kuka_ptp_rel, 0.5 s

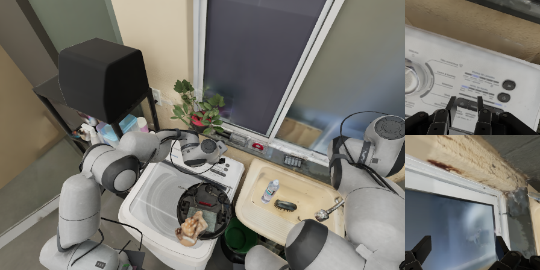R joints -36 -13 0 -122 -20 152 97, 511 -738 687, 46 -54 -71, -68 30 -67, 88. L joints -8 36 -31 -107 50 152 -71, 571 -99 296, 34 -13 -93, -6 -99 12, 32. Camera -51 -57 1315, 63 4 -78, 10 -99 3

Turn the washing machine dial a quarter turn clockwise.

L: PTP_REL {A1 2.49, A2 -3.27, A3 3.68, A4 -5.71, A5 -2.06, A6 5.98, A7 -8.11}
L: GRIP(68.7)
